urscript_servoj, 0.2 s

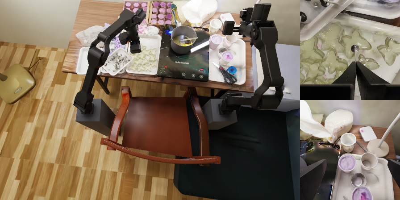R joints 0 70 74 -44 1 1, 352 -400 288, 76 -2 -65, -1 -100 1, 86. L joints -34 139 128 -76 4 -131, 395 121 67, 1 -8 -100, 99 13 0, 0. Camera -269 28 993, 32 1 -95, 0 -100 -1
servoj([0.0080, 1.2205, 1.2866, -0.7754, 0.0177, 0.0098]) # right
rq_move(1) # right
servoj([-0.5911, 2.4231, 2.2367, -1.3320, 0.0624, -2.2894]) # left
rq_move(255) # left

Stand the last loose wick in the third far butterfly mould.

servoj([-0.5899, 2.4142, 2.2250, -1.3226, 0.0642, -2.2882]) # left
